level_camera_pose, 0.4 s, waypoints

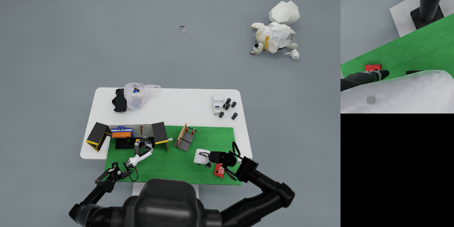R 202 1107 247, 8 92 -39, -89 24 39, 28, tips -56 113 185, -63 166 203, -63 120 151, -83 124 141, -103 129 132. L -148 1084 396, -3 4 100, 96 28 2, 29, tips 36 113 188, 38 179 198, 43 126 147, 64 131 139, 85 135 132. Camera 1286, 1 88 47, 100 -1 0
R550777312508592461411524539028t500500500i500500500m500500500r500500500l500500500 L463771349497504600596528502029t500500500i500500500m500500500r500500500l500500500

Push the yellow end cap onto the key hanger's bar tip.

R550777312508592461411524539034i500499500 L457773350489512599598517509000
